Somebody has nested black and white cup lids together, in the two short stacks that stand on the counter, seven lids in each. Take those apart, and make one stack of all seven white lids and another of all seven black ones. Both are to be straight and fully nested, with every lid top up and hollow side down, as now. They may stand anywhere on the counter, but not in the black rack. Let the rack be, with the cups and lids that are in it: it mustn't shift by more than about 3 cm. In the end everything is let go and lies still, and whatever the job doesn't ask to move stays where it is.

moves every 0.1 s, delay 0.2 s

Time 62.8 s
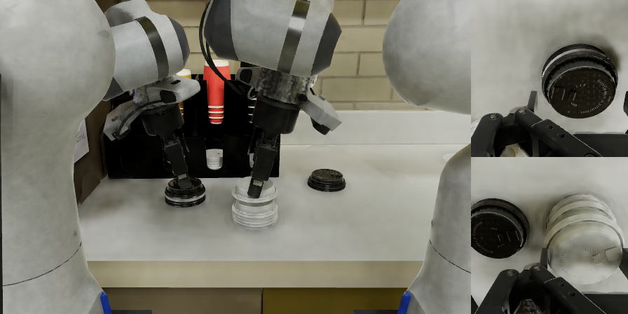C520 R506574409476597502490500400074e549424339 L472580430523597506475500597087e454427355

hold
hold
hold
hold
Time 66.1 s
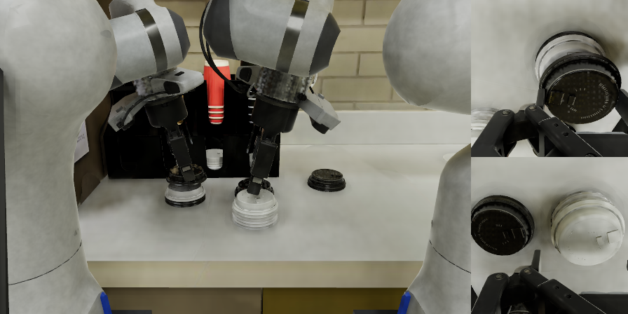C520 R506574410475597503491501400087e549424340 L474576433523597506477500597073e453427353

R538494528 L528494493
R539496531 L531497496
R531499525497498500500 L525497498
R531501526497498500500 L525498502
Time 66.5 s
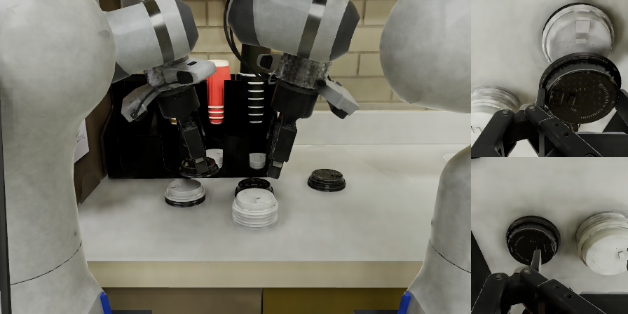C520 R517569419476597505488502401087e552424339 L482572432525597506476500597073e452426350

R532503527497498500500 L525500504
R536503531497498500500 L528501505
R531503525497498500500 L523502504
R533503526497498500500 L525503504500499503490
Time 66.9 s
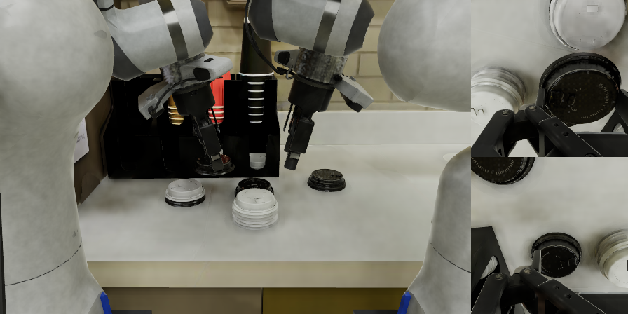C520 R525568427476597505488503401087e554424343 L490570432526596506476500597073e454426350

R534503527497498500500 L525503504500499503490
R538502530497498500500 L528503505500499503490
R532502525497498500500 L523503505500499503490
R534506525496498500500 L523505505500498503490
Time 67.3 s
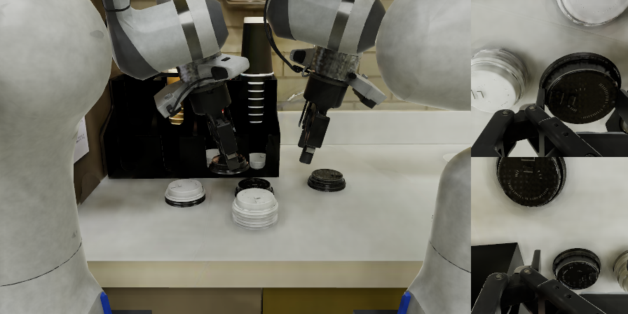C520 R534568435476597506488503401087e557426348 L497570433526596505477501597073e456426351

R534510525496498500500 L523507505501498503490
R532511523496498499500 L521507505501498503490
R527519518497498499500 L517511505501499503490
R520524512497498500500 L512514504501499503490
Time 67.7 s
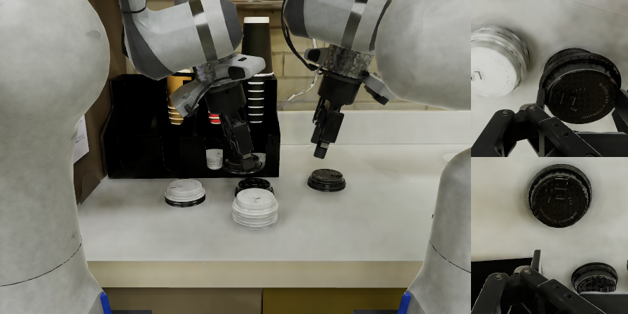C520 R542569443476597505488503401087e559427354 L504571433526597505477501597073e459427353

R515526507497498500500 L508515504501498502490
R513522506 L505513504501498502490
R511519505 L504511503501498501490
R510516504 L504509503
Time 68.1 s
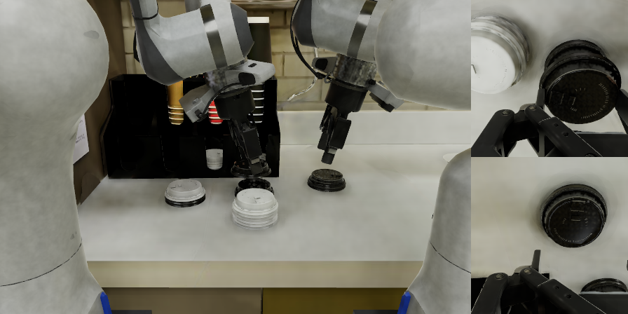C520 R546573446475597504489501401087e561430360 L508573434525597505478501597073e462429356

R509514503 L503508503
R509513502 L502507503
R508513502 L501507503
R508513502 L501507504
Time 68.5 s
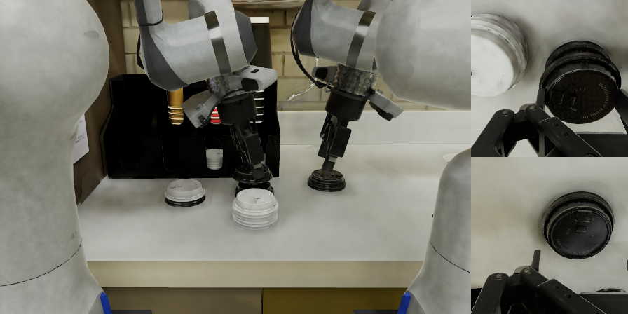C520 R547579447475597503490500401087e562432365 L508576434524597504476502597073e463430358

R507512502 L501506504
R507509502 L500505504
R506506502 L500503503
R506503502 L500502503
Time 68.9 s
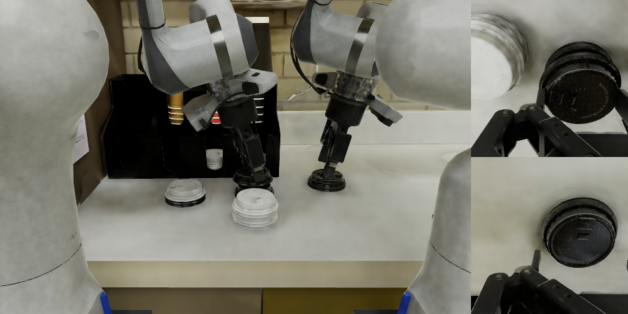C520 R547582447476597502490500401087e563433368 L509578434524597504476502597073e464431359

R506502501 L500502503
R506501501 L500501503
R505501500 L500501503
R504501500 L500501503
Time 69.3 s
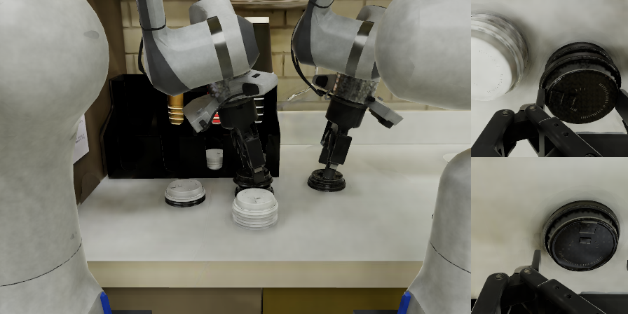C520 R547582448476597502490500400087e563434369 L509578434524597504476502597073e464431359

R504501500 L500501503
R504501500 L499501503
R504501500 L499502502
R503501500 L500502501
R502501500 L500501501
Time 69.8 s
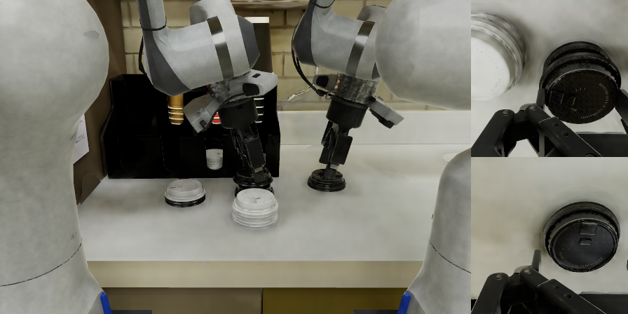C520 R548582448476597503490500400087e563434369 L509578434524597505476501597073e465431359

hold
hold
hold
hold
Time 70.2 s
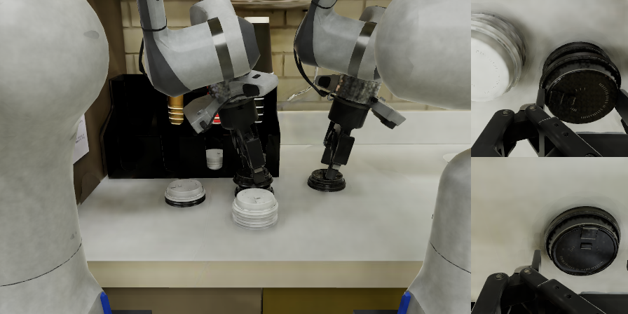C520 R549583448476597503490500401087e563434369 L509578434524597505476501597073e465431359

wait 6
R501505500 L502506501
R501511501 L504512502
R501513501 L504516501
R501512502 L503517501
R501509503501501500460 L501513502500500501514
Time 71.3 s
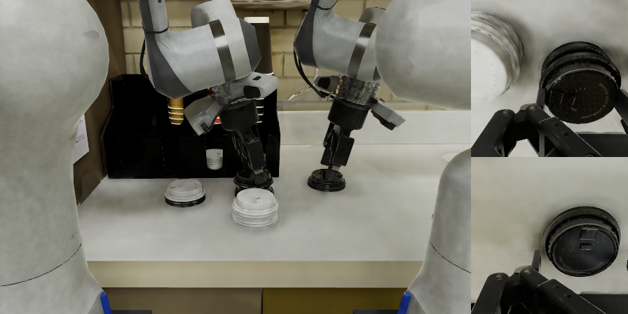C520 R549584447476597502490499400087e564434370 L509579435524597506476500597073e466432360

R501505504501501499460 L500507503500500500514
R501503505502501499460 L500502503500500500514
R501502504502501499460 L500499502500500500509
R501502504502501499460
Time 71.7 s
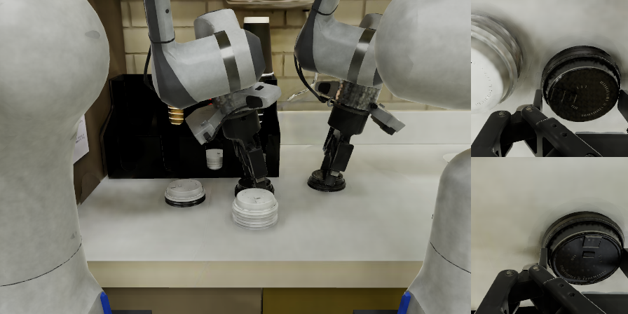C520 R549586447475597500490498400075e564435371 L510583434523597506476500597078e468433363

R501502503502501499460
R501502503
R501502503
R501502503
R501502503
R501502502
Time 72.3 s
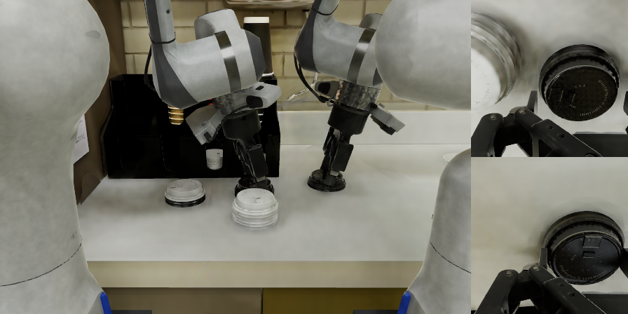C520 R549586447475597501490498400075e564436372 L510583435523597506476500597087e468434363

R501493498 L499491499
R501484495 L498482497
R497473492 L495473496
R494462490 L492465494
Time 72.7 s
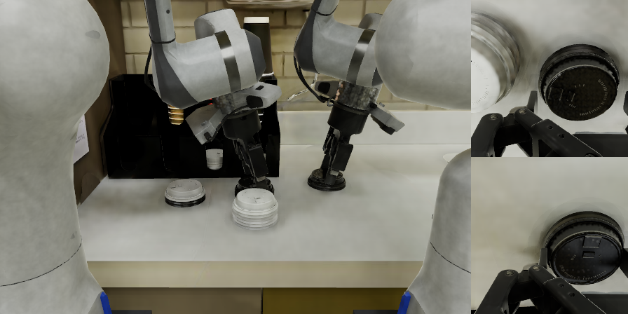C520 R549586448476597502490500401075e564435371 L510583435523597506476499597087e467433363

R482458482 L482469489
R471459474 L473475485
R465463469 L468482482
R459470466 L462489482
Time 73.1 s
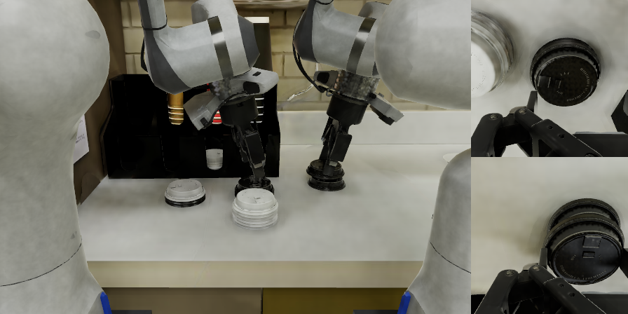C520 R547579449475597504490501401075e563433367 L508576438523597508476498597087e464431359

R457477466 L459492483
R456481467 L457494484
R467486473 L467494485
R467489477 L467494485
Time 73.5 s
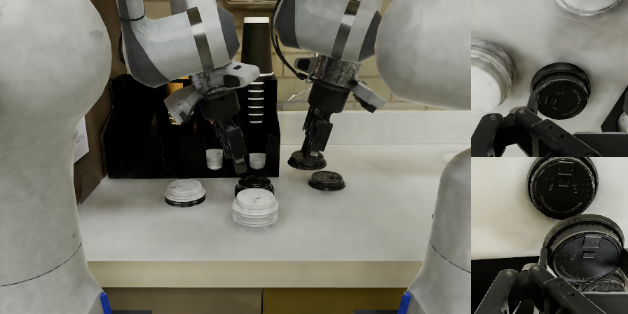C520 R535573443475597503491501400075e559429359 L498574436523597508474498597087e460428356

R466491479 L466494485
R460493480 L461494484
R470493483 L470494486
R470495486 L471496485
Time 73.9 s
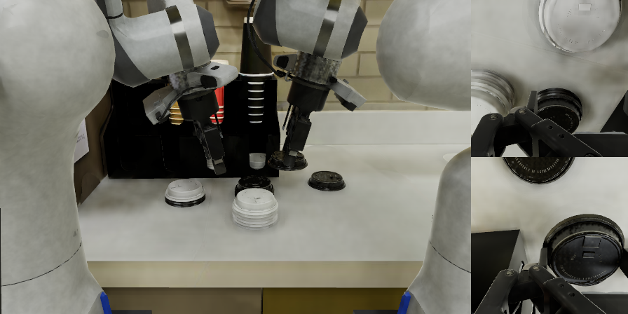C520 R525571438475597502491500400075e556428355 L489574435522597507474499597087e456427354

R473497488 L474498485
R473498490 L474499485
R480498491 L481499487
R485504496 L487503488
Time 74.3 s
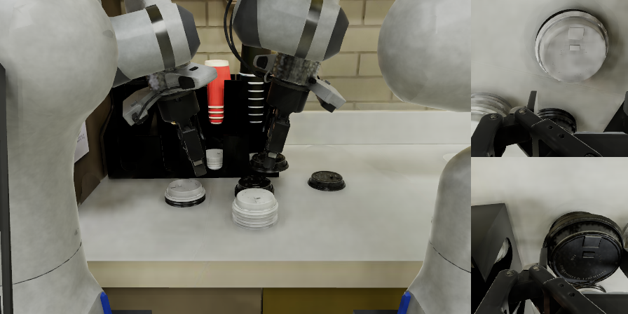C520 R514571435475597502491500400075e553428355 L478574434522597507475499597087e453426352

R491508499 L492506489
R493511502 L495508490
R494511502 L496509491
R494510502 L496510494
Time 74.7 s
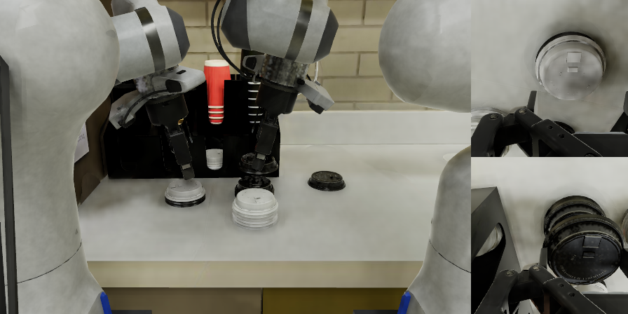C520 R509571434475597503491500400075e552428355 L474575433522597507475499597087e452426352

R495508502 L497512495
R496508502 L498512496
R497508502 L499513498
R497507502 L499512499
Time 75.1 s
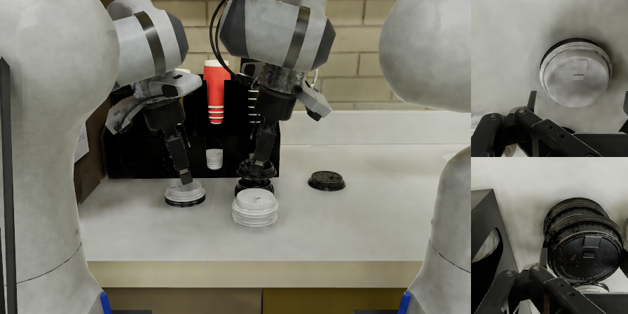C520 R508575434475597503490500401075e552429358 L473578431523597506476500597087e453427354

R497504501 L500509501
R497502501 L501506502
R497500501 L501504502
R497499501 L501502502
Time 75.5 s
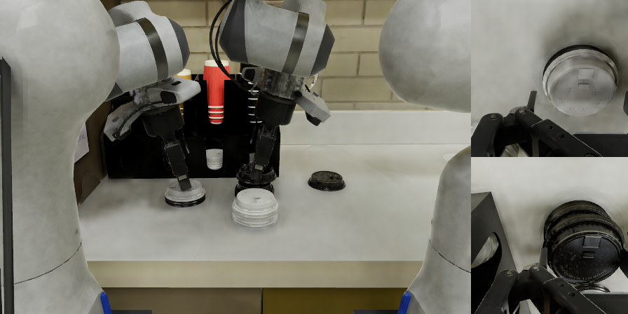C520 R508577434475597502489500401075e552430361 L472580430523597505476501597087e454428356

R497499501 L501502502
R497499501 L501502502
R498499500 L501502502
L501502501
L500502501
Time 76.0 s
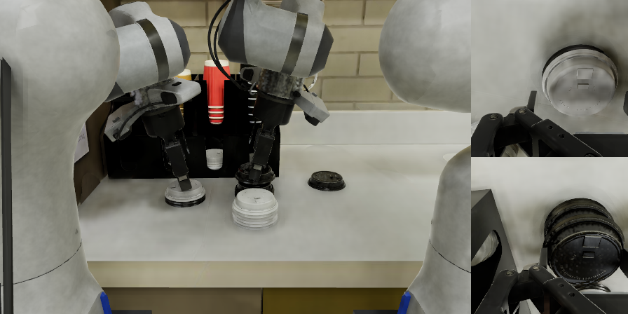C520 R507577435475597503490500401075e552430361 L472581430523597505476501597087e454428356

R503500501 L500502501
R503500501 L500502501
R502500501 L500502501
hold
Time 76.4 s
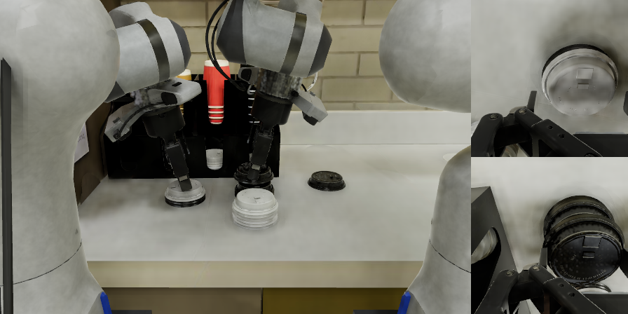C520 R507577435476597503490500401075e552430361 L473581430523597505476500597087e454428356

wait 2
R502500500
R501507501 L500507502
R500513502 L500513504
R500517502 L500514503
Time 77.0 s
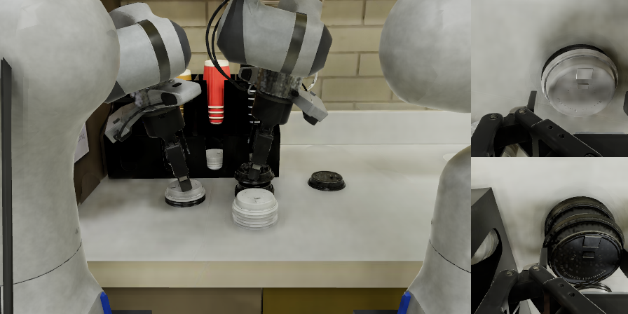C520 R507577435476597503489500401075e552430361 L473581430523597506476500597087e454428357

R499518502 L500513503
R500514502500499500514 L500508502500500500460
R500508502500499500512 L500504502500500500460
R500503502500499500512 L500501502500500500460
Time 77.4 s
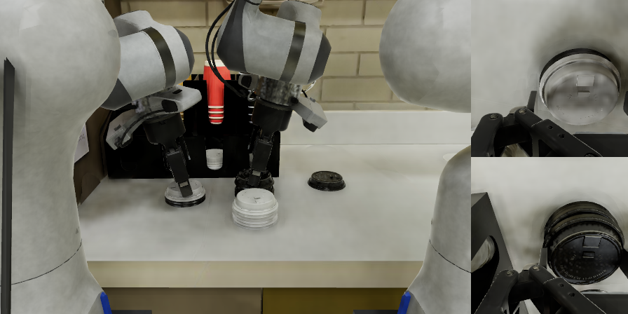C520 R507581435476597502489500401075e551432364 L473584431523597506476500597086e456429360

R500500502500499500507 L500499501500500500460
L500499500500500500460
L499500500500500500460
hold
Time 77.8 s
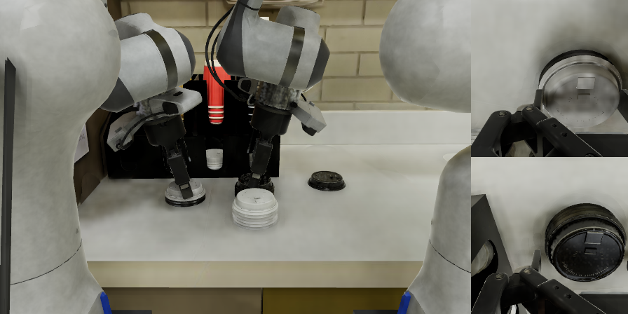C520 R507582435476597502489500401087e551433366 L473585431523597506476500597077e456430361

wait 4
R501492498 L500489497
R502484496 L499479495
R505475495 L502467492
R509467494 L504456488499501499490
R522469494 L516453479499503499490
R533474493 L525454471499505498490
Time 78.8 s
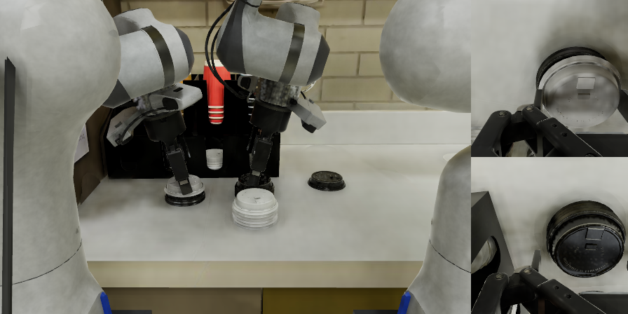C520 R507580436476597502490499401087e551432364 L473582433522597507477499597077e455429358

R540481491 L529460467498506499490
R546488495 L535470462498508499490
R548492499 L539478461498509500490
R549494504 L541483460498510500490
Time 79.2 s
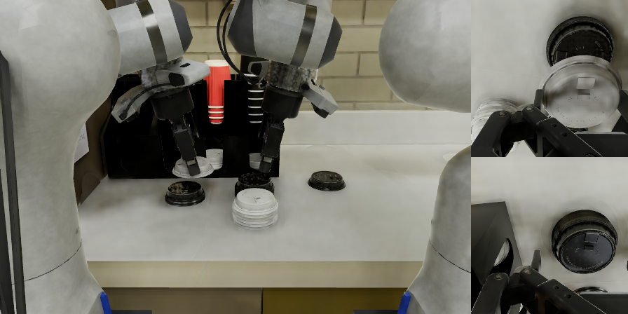C520 R514574437477597502490500400087e553429358 L479571430524597506483498599077e451425348

R535494502 L529489468498507501490
R534494505 L527492469498507501490
R533494508 L527494469498507501490
R538493513 L532495466498508501490
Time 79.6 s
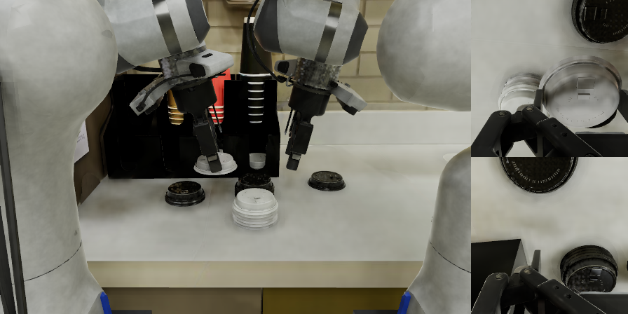C520 R528574439478597502490500401087e556428357 L490567422525597503493498600077e450424341

R532494512 L527495470498507501490
R533498515 L527496470498507501490
R532502516 L526497471498506500490
R531506517 L525498471498506500490
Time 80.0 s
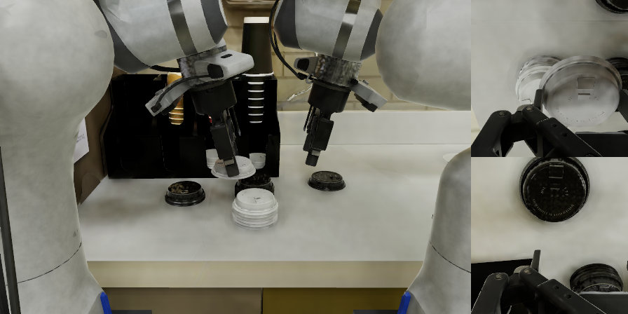C520 R538573442477597503489500401087e559429358 L499567416524597501502499600077e451424339

R525514513 L520502475498504500490
R518520509 L514505479
R511522505 L509508484499501500490
R506519504 L505508488
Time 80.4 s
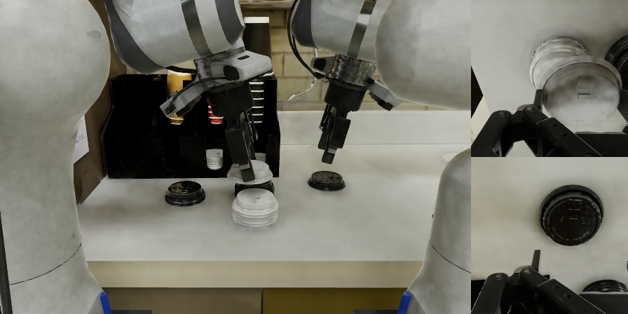C520 R547574447477597503489500401087e561430361 L506568411524597499510499600077e453424339

R504516504 L502509491
R502513504 L501508493
R502511504 L500508494
R502511503 L500507494
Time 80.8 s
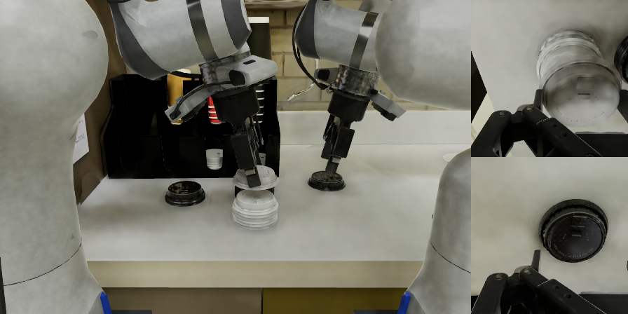C520 R549579447477597501490498401087e563432366 L508569409525597498510500600077e454424340

R501511503 L500507495
R501511503 L500507495
R501508503 L500505495
R500505504 L501504495
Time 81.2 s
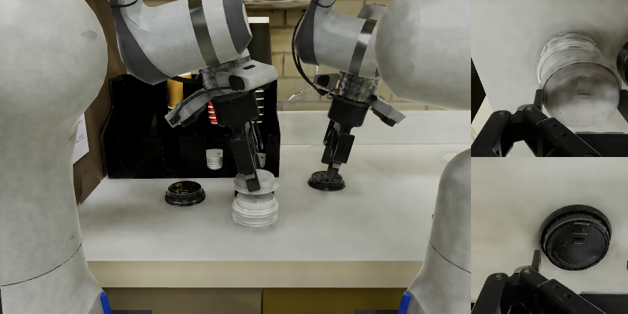C520 R549582447477597501490498401087e563434368 L508571409525597498510500600077e455424341

R500503504 L501502495
R500501504 L501501495
R500501503 L501500496
R500501503 L501500496
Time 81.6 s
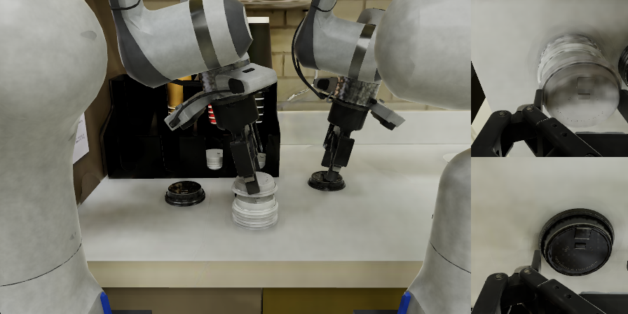C520 R549584447477597500490498400087e563434370 L508572408524597498510500600077e455424342

R500501502 L501500496
R500501502 L501500496
R500501502 L501500496
R500501502 L501500496
R500501502 L500501496
R499500502 L498500497
R498500501 L498500498
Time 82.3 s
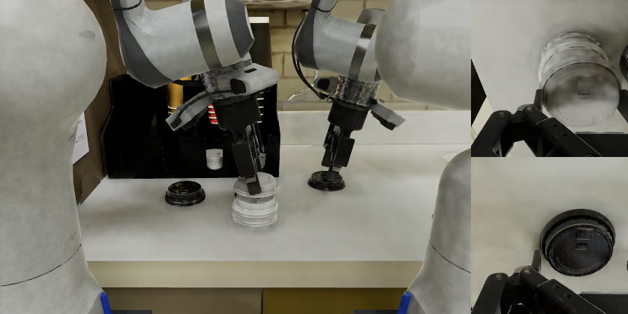C520 R549584447477597501490499400087e563434370 L509572408524597498511500599077e456424342

R498500501 L497500499
R498500500 L497500499
R498499500 L497500499
R498499500 L498500499
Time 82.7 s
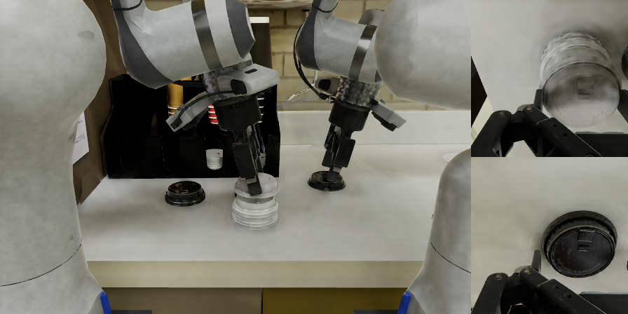C520 R550584448477597502490499400087e564435370 L509572408524597498511500599077e456424342

R498499500 L498500499
R498499500 L498500499
R498499500
hold
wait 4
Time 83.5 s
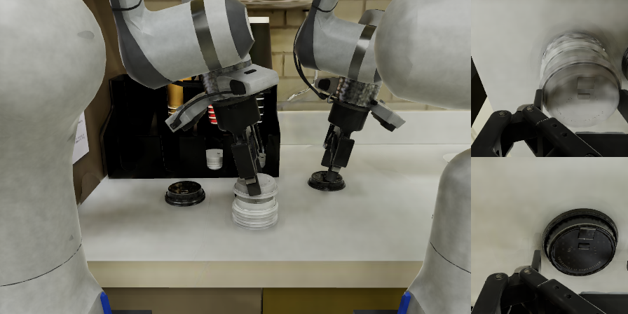C520 R549584448476597502490499401087e564435370 L508573408524597498510500599077e456424342

hold
hold
R500505502 L501503502
R500510504 L502507504
R500513504 L502511504
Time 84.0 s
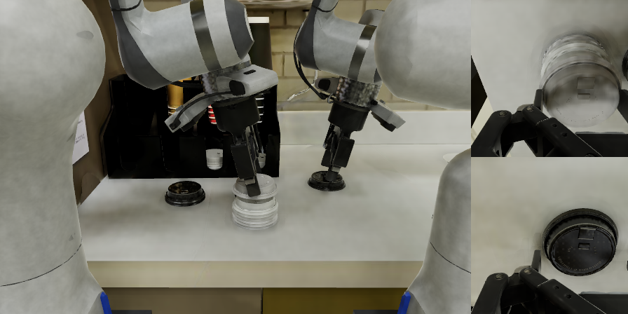C520 R549584448476597502490499401087e564435370 L508573407524597498510500599077e456424342

R500513503 L501516503
R499510503 L501517503
R499506504 L502517504
R499503504500500501460 L503512504499501501514
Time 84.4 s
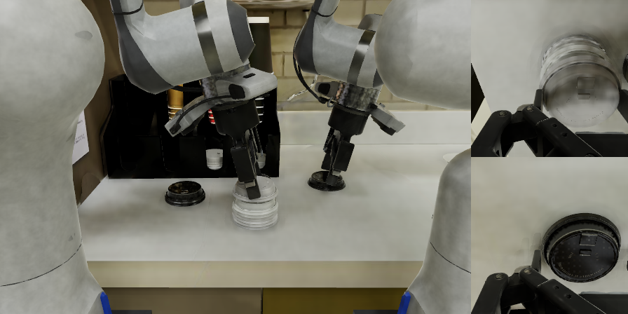C520 R549587448476597502490500401087e564436372 L508575407525597498509499600077e457425343

R499502504500500501460 L505508505499501501510
R499501504500500500460 L506504506499501500510
R500502503500500500460 L506503506500501500506
R499502503500500500460 L505503505
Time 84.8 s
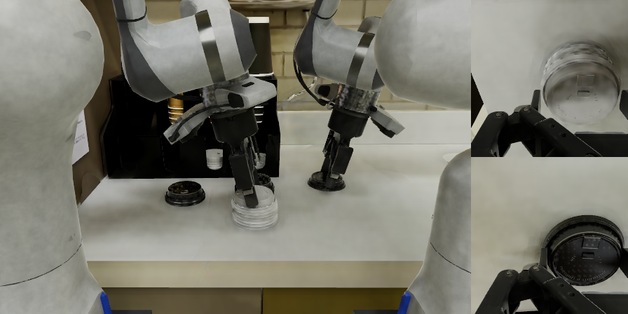C520 R549588448476597502490500401075e564436373 L507578407524597498509500600084e459425346

R499502503500500500460 L504503504
R499502503 L504503504
R499502503 L504503504
R499502502 L504503504
R500502502 L504503504
L504503504
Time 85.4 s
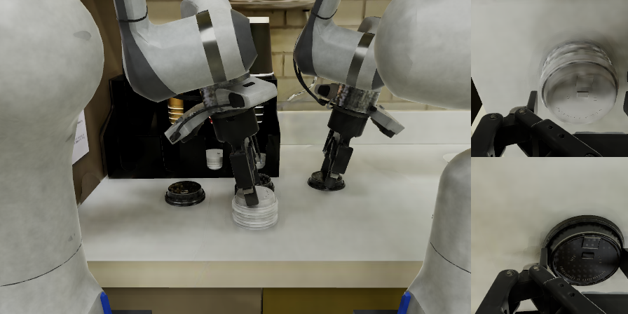C520 R549588448476597502490500401075e565436373 L508578407524597498509500600087e459426346

R500491498 L502494502
R500481495 L501486500
R497469493 L496476499
R494457490 L492468499499498500500
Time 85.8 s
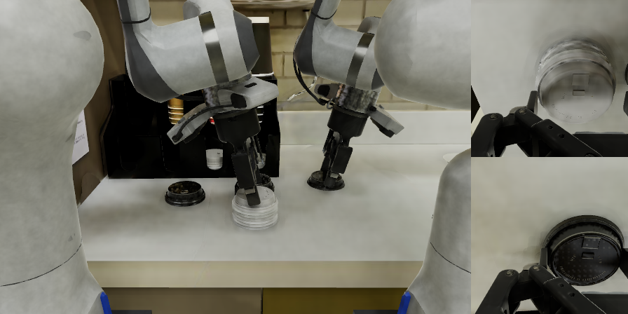C520 R549587449476597503490500401075e564436372 L509578409524597498510499600087e459426347

R483454482 L481469504498495500500
R473455474 L471473508498492500500
R466460466 L463480510498490500500
R460469463 L457487511498489500500
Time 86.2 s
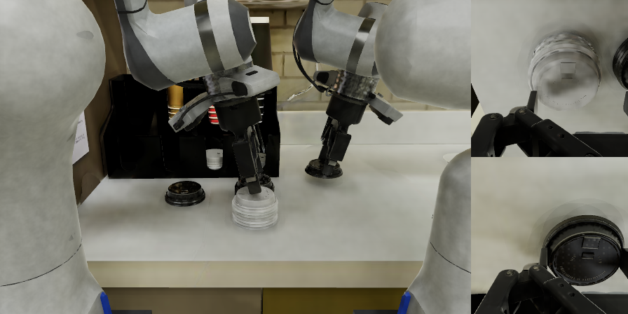C520 R547579450475597504490501400075e563433367 L508572411524597499509498600087e456425344

R458477463 L455491511498489501500
R458482464 L454493512497489501500
R469486470 L464493507497491501500
R469489474 L465493508497491500500
